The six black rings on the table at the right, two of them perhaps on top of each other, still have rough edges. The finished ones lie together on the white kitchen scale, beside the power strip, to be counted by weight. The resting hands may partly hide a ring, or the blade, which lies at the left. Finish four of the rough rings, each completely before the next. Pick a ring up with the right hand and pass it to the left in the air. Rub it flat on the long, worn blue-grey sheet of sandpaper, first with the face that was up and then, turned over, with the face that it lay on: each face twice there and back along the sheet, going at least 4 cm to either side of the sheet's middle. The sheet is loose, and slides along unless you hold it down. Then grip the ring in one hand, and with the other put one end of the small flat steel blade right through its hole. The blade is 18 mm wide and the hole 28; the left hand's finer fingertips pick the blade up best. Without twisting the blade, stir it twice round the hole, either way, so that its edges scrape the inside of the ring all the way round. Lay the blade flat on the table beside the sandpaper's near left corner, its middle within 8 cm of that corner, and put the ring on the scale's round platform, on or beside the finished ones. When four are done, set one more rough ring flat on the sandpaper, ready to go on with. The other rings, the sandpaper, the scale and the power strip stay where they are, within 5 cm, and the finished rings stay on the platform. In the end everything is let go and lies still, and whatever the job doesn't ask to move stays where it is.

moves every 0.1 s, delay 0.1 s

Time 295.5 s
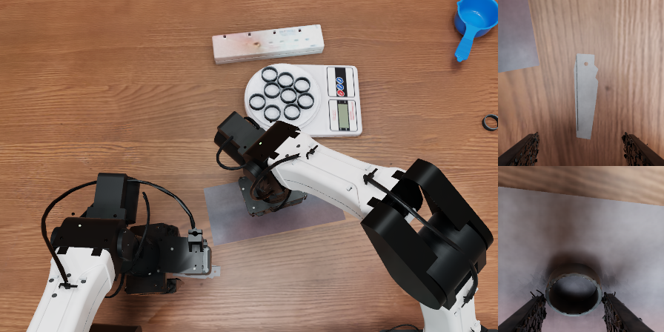C571 R509724309501600499595499532030 L470710280538592501502501400050

hold
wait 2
R500500500500500500525
R500500500500500500525
R500500500500500500520
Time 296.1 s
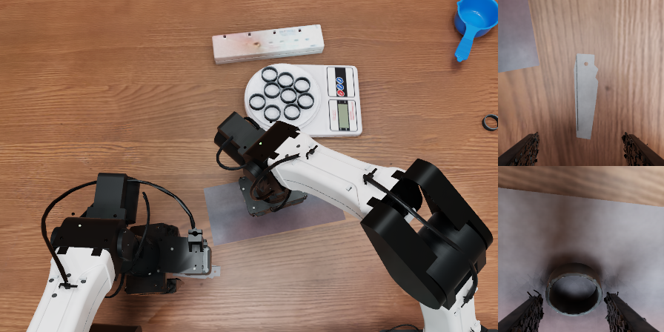C571 R509725309501600500595499532043 L470710280538592501502501400050

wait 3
R500493500
R500485500
R500471501
R497458504
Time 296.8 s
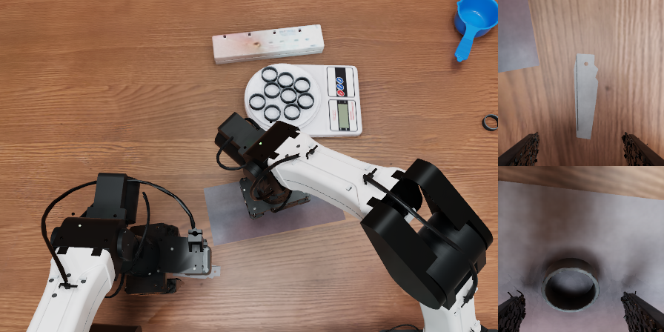C571 R512724307505600496595497532054 L470710280538592501502501400050

R499446510504500505500
R505440513506500507500
R524438513506500507500
R541441515506499507500
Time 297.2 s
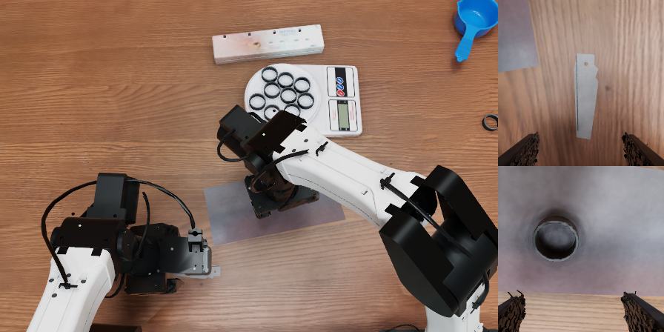C571 R514714306506600495595496531054 L470710280538592501502501400050

R550446513505498506500
R553454507504497504500
R540467503503495503500
R528475501502495503500
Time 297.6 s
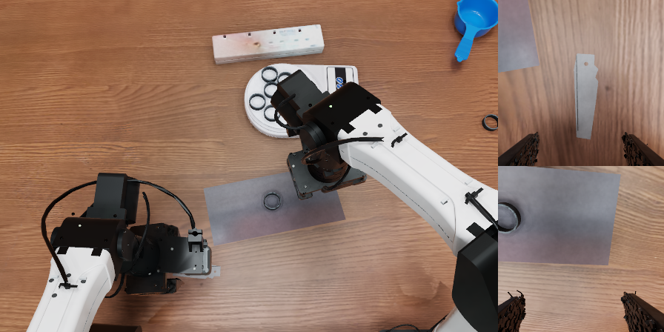C571 R532699310503600498596498528054 L470710280538592501502501400050

R515483500502495503500
R508487499502496503500
R503489498502497503500
R502489499502498503500
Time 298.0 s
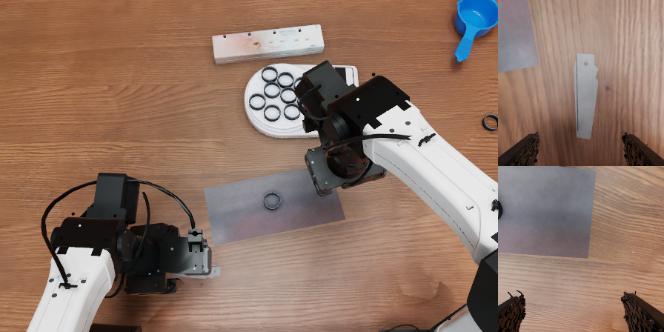C571 R535697310503600498595498531054 L470710280538592501502501400050

R502488499502499503500
R502488499502499503500
R501490499
R500494500
